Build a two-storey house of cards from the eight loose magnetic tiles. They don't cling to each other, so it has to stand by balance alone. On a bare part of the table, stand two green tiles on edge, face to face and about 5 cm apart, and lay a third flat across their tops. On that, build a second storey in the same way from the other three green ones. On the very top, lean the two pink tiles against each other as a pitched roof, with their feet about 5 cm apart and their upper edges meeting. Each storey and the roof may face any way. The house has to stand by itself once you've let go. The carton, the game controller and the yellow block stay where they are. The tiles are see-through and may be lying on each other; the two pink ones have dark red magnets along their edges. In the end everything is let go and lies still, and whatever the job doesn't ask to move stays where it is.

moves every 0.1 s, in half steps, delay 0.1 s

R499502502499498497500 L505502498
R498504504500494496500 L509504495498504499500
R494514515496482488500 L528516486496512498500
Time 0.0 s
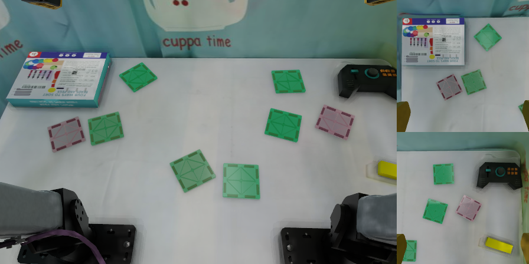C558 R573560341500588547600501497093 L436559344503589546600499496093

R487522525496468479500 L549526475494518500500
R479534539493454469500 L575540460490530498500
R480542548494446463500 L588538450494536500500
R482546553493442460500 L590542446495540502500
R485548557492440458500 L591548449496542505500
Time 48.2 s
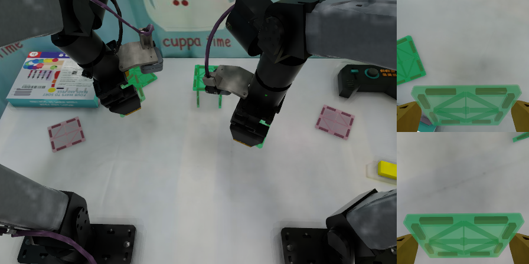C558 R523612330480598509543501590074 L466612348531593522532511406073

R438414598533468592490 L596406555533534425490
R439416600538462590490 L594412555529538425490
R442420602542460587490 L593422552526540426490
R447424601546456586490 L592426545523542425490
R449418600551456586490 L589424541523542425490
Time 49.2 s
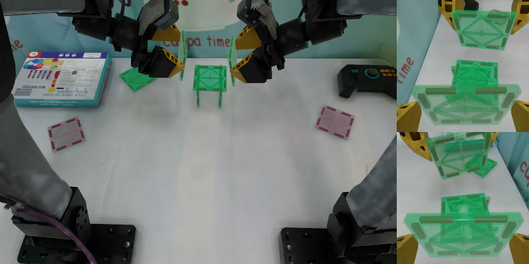C558 R515601360413548509512502599074 L492599363588548508506505400073

R473464519527480533490 L536468502511520468490
R475478513520484526490 L530484502506516474490
R476488512515486521490 L528492501504514480490
R478484510516488520490 L523488501506512481490
R479478509516490518490 L518480503510510482490
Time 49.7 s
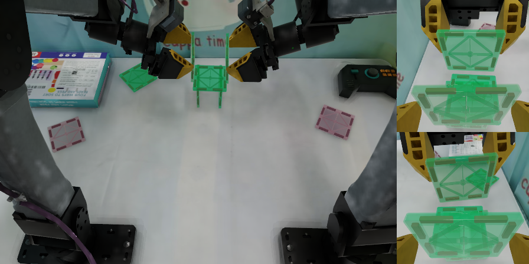C558 R514603361409541506507502600074 L496602363591542501501502400073

R481468509519490517490 L514470504512510481490
R482466508519492517490 L511466505512508481490
R484466508518492518490 L512466503512508481490
R484466508518492518490 L511470500510508482490
R484468506516492518490 L511470500510508482490
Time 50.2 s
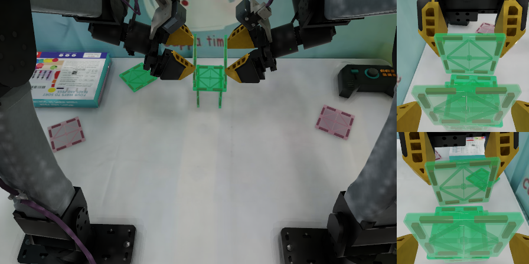C558 R513604362409541505506501600074 L497603363591542500500502400073

R485468505516492518490 L511470500510508482490
R485468505516492518490 L511470500510508482490
R485468505516492518490 L511470500510508482490
R485468505516492518490 L509472499509506484490
R485468505515492517490 L509476499509506484490
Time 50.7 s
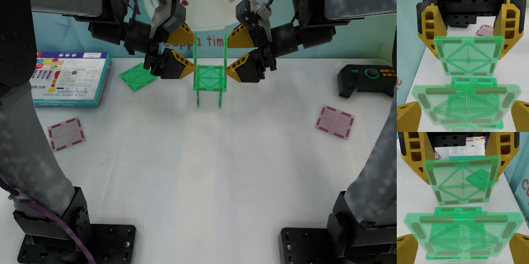C558 R513604362409541506506501600074 L497602363591541500499503400073

R485468505515492517490 L509476499508506486490
R486472503514492514490 L509478499508506486490
R488474504514494514490 L507478499506506485490
R488474504514494514490 L507478499506506485490
R490474504514494514490 L507478499508506486490
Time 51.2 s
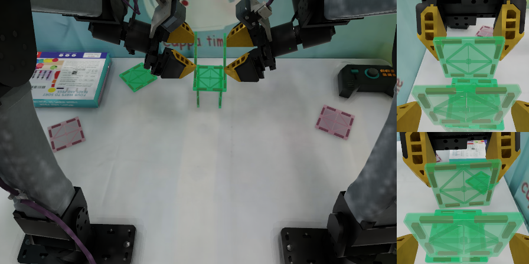C558 R512603362408539506506499600074 L497602363592540500498504400073

R488476502512494514490 L507478499507504488490
R489476500510494513490 L507478499505504487490
R489476500510494513490 L507478499505504487490
R489478500510494513490 L507480499505504487490
R489478500510494513490 L507480499505504487490
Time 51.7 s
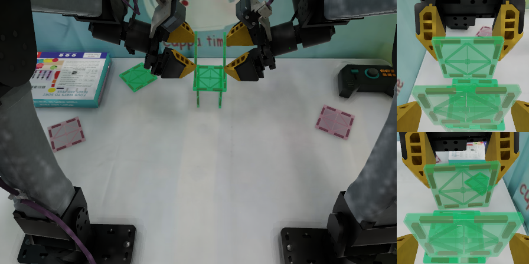C558 R512603362408539506506498600074 L497601364592540500498504400073

R489476500510494513490 L507480499505506487490
R489478500510494513490 L506480496505506487490
R489478500510494513490 L506480496503504488490
R489478500510494513490 L506478496503504488490
R489478500510494513490 L506478496503504488490
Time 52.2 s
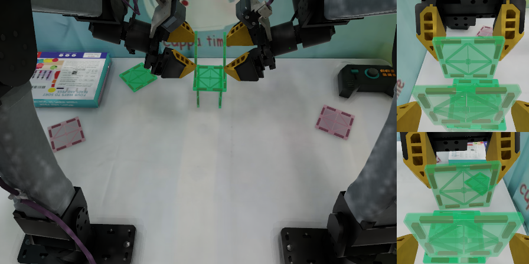C558 R512603362408539506506498600074 L497601364592540500498505400073

R488476497512490518490 L509478493501506483490
R485478494510486522490 L511478489497510477490
R489492495506490518490 L511484489494508478490
R493504497502492512490 L509492493495508481490
R496508500500496504490 L506494496497504486490
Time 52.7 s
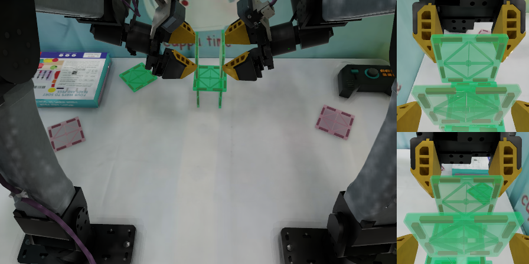C558 R511601362405532503502497600074 L498602363593536498497502400073

R499510502499498502490 L503496497498504488490
R498510504498500499490 L503496497499502491490
R500512504497502497490 L501498498500502496490
R502516505496504494490 L500500500501502498490
R502514505496502494490
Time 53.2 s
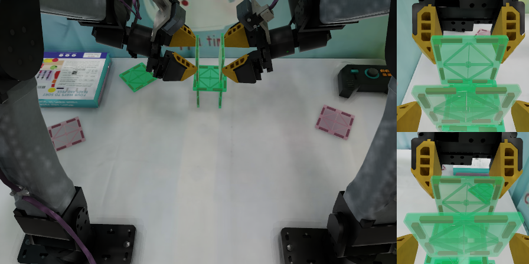C558 R511603362405532502501498600074 L498604363593536497497501400073

R502514505496502494490
R502514505496502494490 L501496498
R502510505498502495490 L501494498
R502508505498502495490 L501494498
R502508505498502495490 L501494498
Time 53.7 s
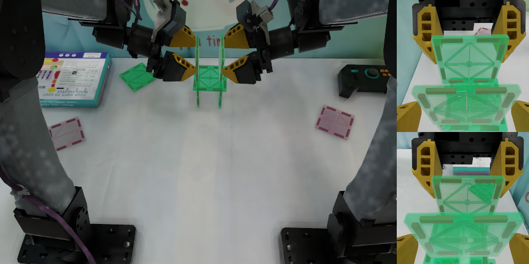C558 R511604362405532502501498600074 L498604364593537497497502400073

R502508505498502495490 L501494498
R502508505498502495490 L501494498
R502508505498502495490 L501494498
R502506505 L501494498
R501504503 L501496498
L502496496
L502496496
L502496496
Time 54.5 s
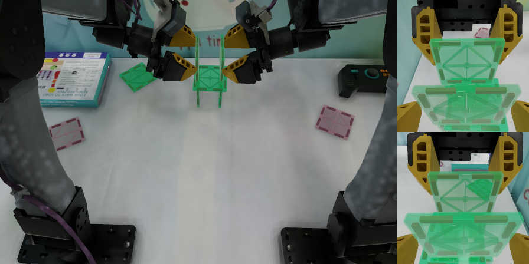C558 R511605363406534503502498600074 L498604364593537497496502400073

L502496496
L502496496
L502496496
L502496496
L501496498
L501496498
L501496498
L501496498
L501496498
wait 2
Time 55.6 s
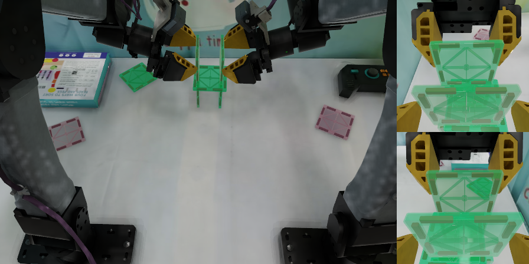C558 R511605363406534503502499600074 L498604364593536497496502400073

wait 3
R500502500 L498502499
R500506500 L498506499
R500506500 L500506500
R500508500 L500506500
R500508500498500499521 L500506500498498499520
R500506500498500499521 L500504500498498499520
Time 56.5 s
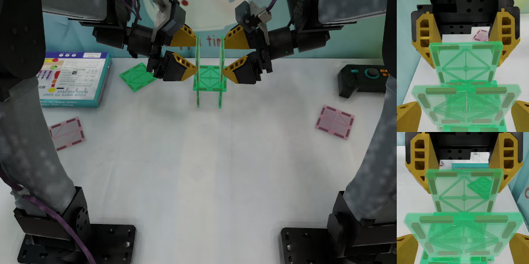C558 R511605363406534502502499600074 L498604363593535497496502400074

R500506500500500500519 L498506499498498499518
R500504500 L498506499
R500504500 L498508499
R500504500 L497508501
R500504500 L497508501
R500504500 L497508501
R504502500 L493506501
R508502501500502500500 L488506502499496502500
R528496501501510498500 L471500503501490503500
R548490500501516498500 L451496503500482504500
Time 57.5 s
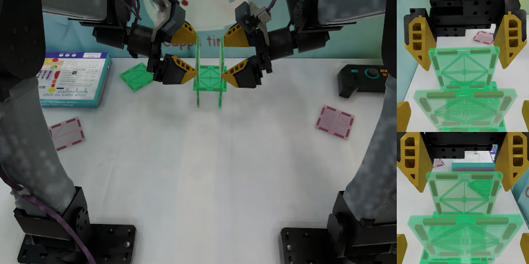C558 R511605363406534502502500600093 L498603363594535497496501400092

R580476496500528489500 L428498511499472517500
R607458493502538479500 L416492519504464528500
R623440486501544466500 L414496534505458545500
R628440478496548457500 L412512539498452558500
R618464471484546456500 L409538547490446565500
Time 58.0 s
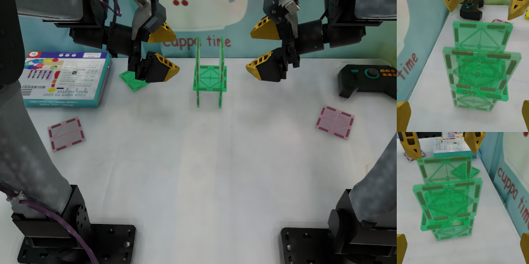C558 R530598364414545524525496597093 L485604367587547513515501401092

R610484470476544458500 L403554551484442569500
R578496474476532468500 L397562555482440570500
R555494482484522476500 L392564561483438573500
R531488487494514484500 L391566563483438571500
R519482491500508489500 L393576559480440570500
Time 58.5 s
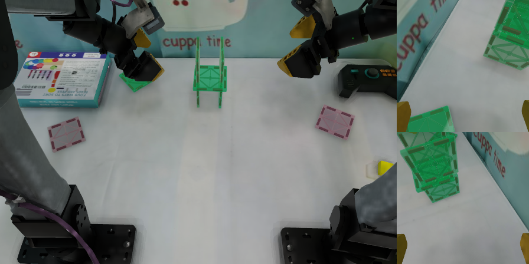C558 R543599361429563530542503591093 L471615375558577528543500410092

R516478494505506493500 L410574545480450559500
R513476495506506496500 L425560534486460548500
R512474496508504497500 L448542522490472535500
R512474496508504497500 L465534516494482526500
R512474496508504497500 L474532515494488519500
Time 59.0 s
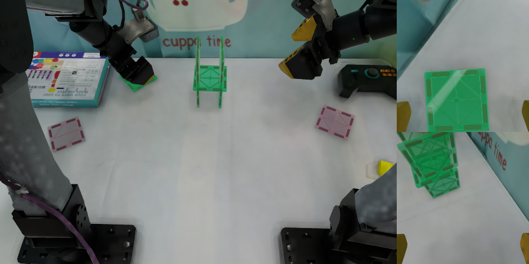C558 R544599360430564530543504590093 L461627380534590526560501420092

R512474496508504497500 L479534513493490517500
R512474496508504497500 L481524514496492514500
R512474496508504497500 L484514513499492513500
R512474496509504495500 L485502511502494512500
R510478498508504497500 L484498513504494512500
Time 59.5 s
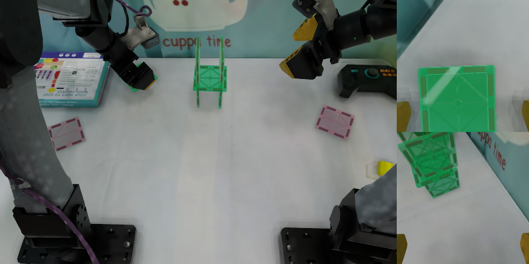C558 R544598360430564532544503590093 L461632380532592522561498421092

R504486500 L484498513504494512500
R504496500 L484498513504494512500
R504498502 L484498513504494512500
R504498502 L484498513504494512500
L484498513504494512500
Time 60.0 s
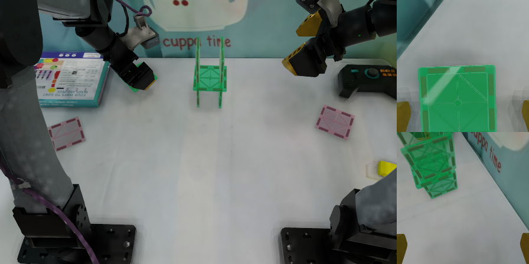C558 R545596360431564533544501590093 L460632380531592523561499421092

L486498512502496510500
L490500509501496507500
L494500504
L496504500
L498504499
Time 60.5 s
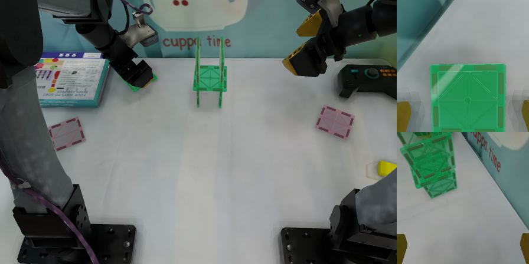C558 R545596360431564533544501590093 L459631381527593524563502422092

hold
hold
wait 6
L500506500
L501512498497500501500
L501514498
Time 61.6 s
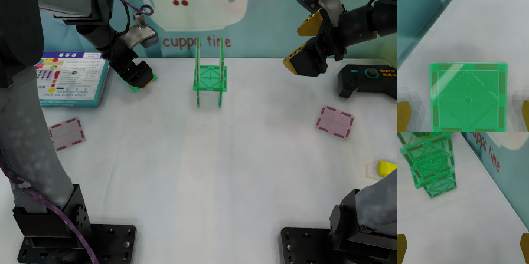C558 R545596360431564534545501590093 L459632381526594524563502422092

L502516496496502500500
L501514498496502498500
L500512500
L501510503498500499500
L501506503
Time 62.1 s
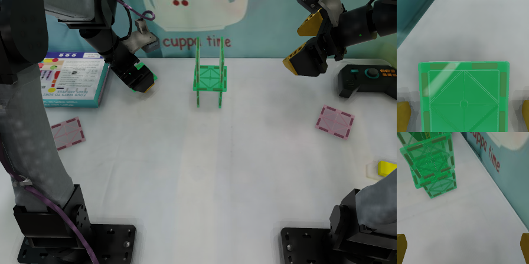C558 R545596360431564534545501590093 L459636380526594521563500422092

L500502504
L500500504
L500500504
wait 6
L502500501500502500460
L502500501500502500460
